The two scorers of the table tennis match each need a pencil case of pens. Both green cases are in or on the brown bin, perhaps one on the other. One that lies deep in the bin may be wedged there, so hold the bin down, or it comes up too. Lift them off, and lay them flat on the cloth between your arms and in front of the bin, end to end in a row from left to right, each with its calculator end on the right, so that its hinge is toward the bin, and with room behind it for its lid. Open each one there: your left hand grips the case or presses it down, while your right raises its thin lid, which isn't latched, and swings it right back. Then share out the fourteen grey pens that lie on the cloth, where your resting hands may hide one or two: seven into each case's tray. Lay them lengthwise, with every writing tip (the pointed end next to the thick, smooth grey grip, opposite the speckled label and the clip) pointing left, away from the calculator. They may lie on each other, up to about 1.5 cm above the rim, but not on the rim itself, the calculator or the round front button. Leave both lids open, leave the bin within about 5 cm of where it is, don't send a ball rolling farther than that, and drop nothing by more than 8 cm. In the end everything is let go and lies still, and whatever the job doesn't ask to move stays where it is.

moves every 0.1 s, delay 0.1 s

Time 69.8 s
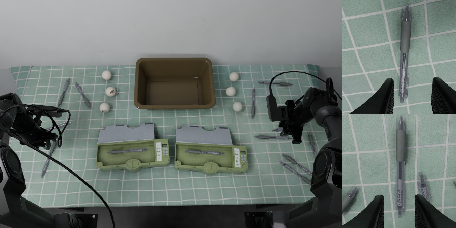C565 R599695322502600498504502600026 L394699306500599484598497483030

R501496500 L496499498
R500496500 L496499498
R500496500 L497499498
R499497500 L497498498
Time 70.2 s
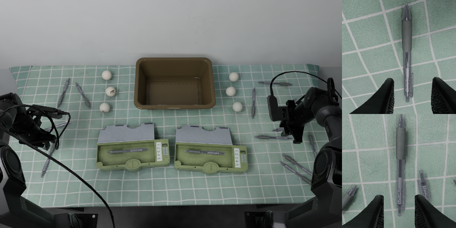C565 R600695322502600498505502600026 L393699305500599483598497479030

R499497500 L498499499
L498499499
hold
hold
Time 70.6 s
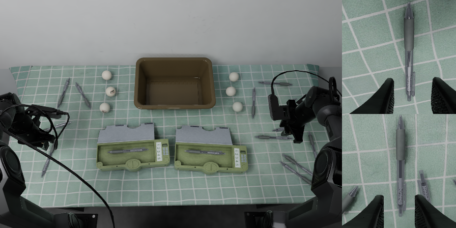C565 R600694322501600497506503600026 L393699305500599483598497479030

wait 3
R495514500
R490527499
R486537499500499500500 L500513493
R485541501 L501526487500499500500
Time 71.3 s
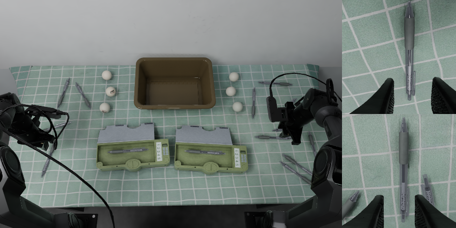C565 R598698321500600496506504600026 L393699305500598483598496479030

R488537502 L500535485
R490532502 L498538488
R494525502 L498535493
R496521502 L498532496
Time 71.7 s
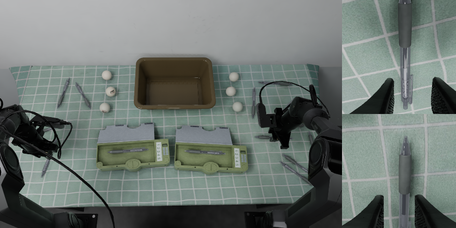C565 R595709321500600496504504600026 L393709300501598481598495480030

R497518502 L498525500
R498517501 L498519502
R498512500 L499512503
R497508499 L499507502
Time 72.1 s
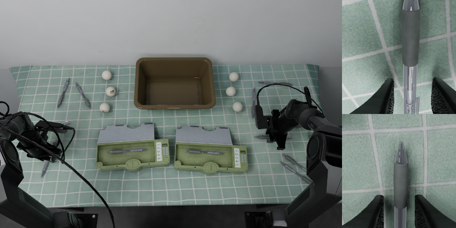C565 R595714322500600497505503600026 L392716299500598482598496479030

R497505499 L500503501
R497504499 L500503501
R497504498 L500503500
R497504498 L500503501
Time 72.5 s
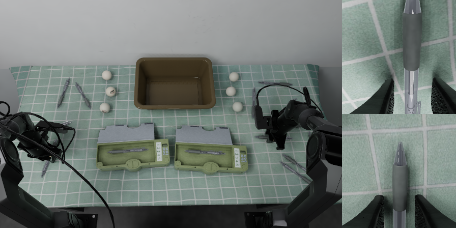C565 R595715322500600497505503600026 L392717299500598482598496479030

R498503498500500499480 L501502499500499500476
R499502499500500499480 L501502499500499500476
R499502498499500500493 L502502499500499500490
R500502497 L502502498
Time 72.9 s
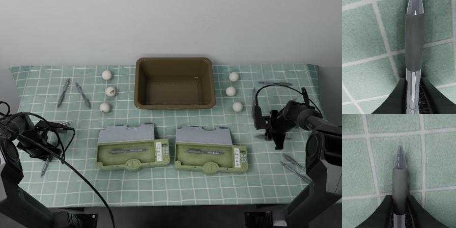C565 R594715323501600498505502600010 L391717300499598483598497479010

R500501497 L502502498
R500502498 L502502498
R500484498 L502484498
R500466498 L502467498
R500451499 L502452500
R501442504 L501443501
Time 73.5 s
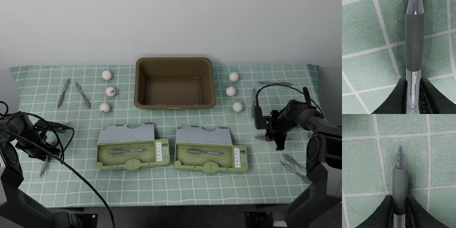C565 R593711321500600496505504600010 L392713299499598482598497479010

R503457506 L501458502
R503474505 L501475501
R503486504 L501488501
R503489504 L500491502
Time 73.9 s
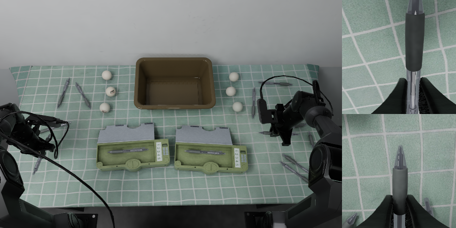C565 R593701321500600495505505600010 L392703299499598482598497480010

R504489505 L500491503
R504489506 L500491503
R503492505 L500492502
R502495503 L500495501
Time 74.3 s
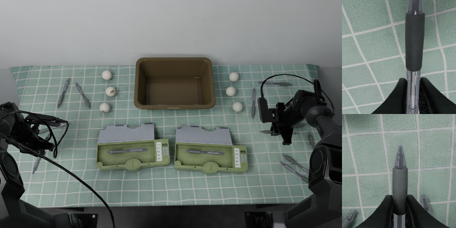C565 R593700322500600496504504600010 L392701299499598482598497480010

R502498501 L500498501
hold
hold
hold
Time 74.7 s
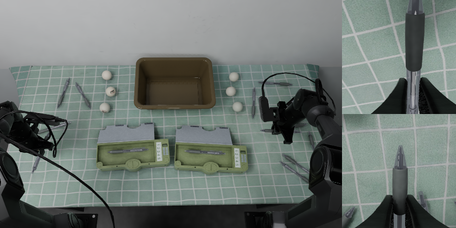C565 R594699322501600497505503600010 L392700300499598483598497480010

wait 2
R487500496 L511500499500492500500
R474500493 L522500499500483500500
R464501489 L531501497499476500500
R460504487 L535502496499474500500
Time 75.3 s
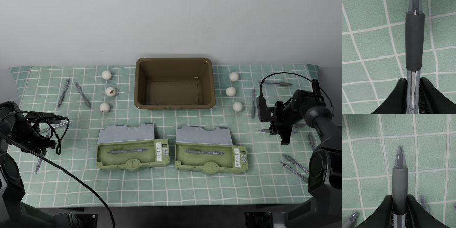C565 R590698321501600497505503600010 L395700300501599484599497490010

R460504487 L536502496499473500500
R461504488 L535502496499473500500
R461504489 L535502498500473500500
R461504489 L534503498500473500500
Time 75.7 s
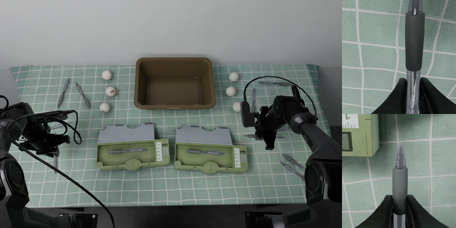C565 R577698317501600496505504600010 L407700298506598483598498519010

R461504489 L534503499501473500500
R461504488 L534503499501473501500
R461504488 L534503500501474501500
R461503488 L534503500501473501500
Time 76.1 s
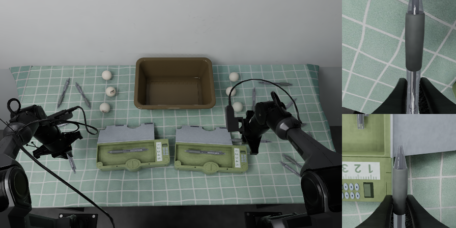C565 R564698313501600496505504600010 L418700297510598484589498546010

R461503488 L533503500501473501500
R462504488 L533503500501473501500
R462504488 L533503500501473500500
R462504488 L533503500501473500500
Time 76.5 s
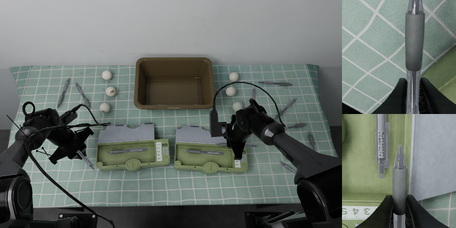C565 R551698309502600496505504600010 L430700297513598488572499570010

R461504488 L533503500501473500500
R460504490 L533503500501473501500
R461504491 L533503499501472501500
R462504491 L532503499501472501500
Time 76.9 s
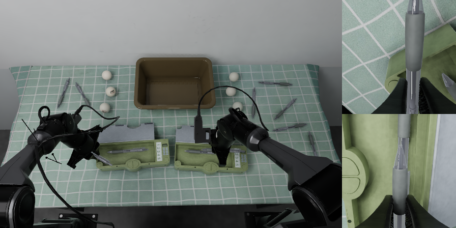C565 R539698305502600497505503600010 L441700297515599492549500587010

R466505491500501500491 L532503499501472500500
R469505492 L532503500501472500500
R474507493 L531503500501474500500
R477508494 L529503500501476500500
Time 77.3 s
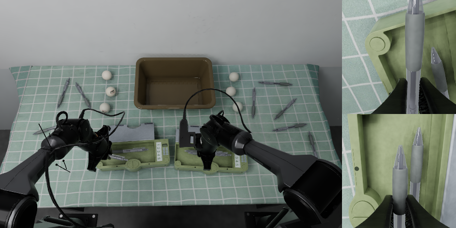C565 R528698302502600498506502600010 L452700297516599497521500598010

R482510495 L522506500501480500500
R485511496 L517509500501484501500
R489513497 L510513500501490501500
R491513499 L505516499500494501500
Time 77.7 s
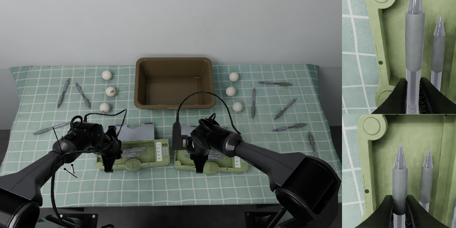C565 R524701300503600496507503600010 L460701297517599501499499600010

R494513500 L501517499500497501500
R495513500 L500516499
R497511500 L500512499
R498512498 L500511499
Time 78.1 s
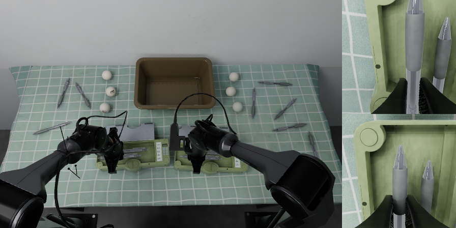C565 R522703300502600497507503600010 L461704298516599502496499600010

R499513497 L500512499
R500514497 L500513498
R500514497 L500514498
R500512497 L500511498
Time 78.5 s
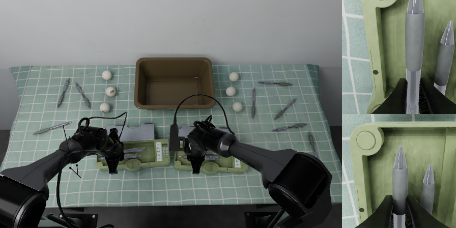C565 R522705300502600497507503600010 L461706298516599502495499600010

R499510497 L501508498
R499508497 L500506498
R500507497 L500506498
R500507497 L500506498
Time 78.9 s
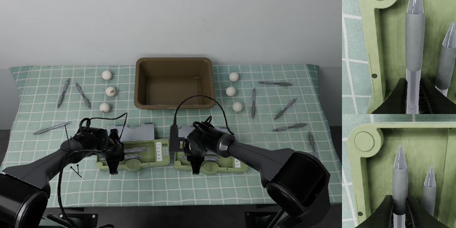C565 R522706300502600497507502600010 L461707298516599502495499600010

R500507497 L500506498
R499505498 L500504499
R499503499 L500503499
hold
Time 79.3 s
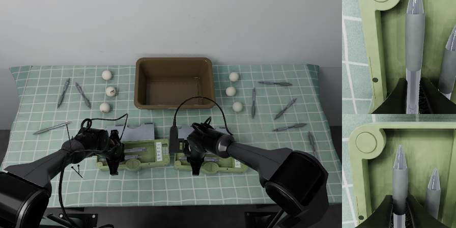C565 R522707300502600497506503600010 L461709297515599502495499600010

hold
hold
hold
R500500499500500500514 L500499500500500500507
